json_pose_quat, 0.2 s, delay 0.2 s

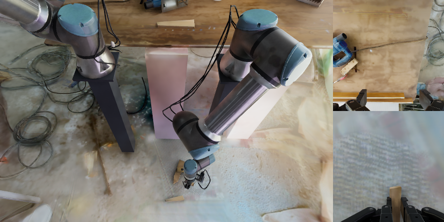R -253 -161 -819, -3 -8 -100, -92 39 0, 18. L 375 350 406, 45 0 -89, 0 100 0, 88. Camera -616 -16 607, 55 2 -84, 3 -100 0
{"right": {"position": [-0.253, -0.161, -0.819], "rotation": [0.037, 0.554, -0.832, 0.025], "gripper": 0.018}, "left": {"position": [0.375, 0.350, 0.406], "rotation": [0.234, -0.001, 0.972, 0.002], "gripper": 0.088}}

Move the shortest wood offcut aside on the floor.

{"right": {"position": [-0.251, -0.163, -0.824], "rotation": [0.035, 0.554, -0.832, 0.029], "gripper": 0.039}}
